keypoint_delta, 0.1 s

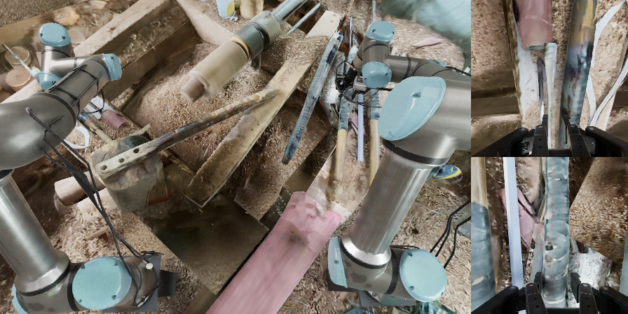R 426 926 692, 0 100 0, -97 0 25, 46. L -639 874 690, -34 94 9, -61 -15 -78, 23. Camera 968, -2 91 42, 100 2 0

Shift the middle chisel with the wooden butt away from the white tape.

R501500500462499509538499490 L500500500503501504497499497
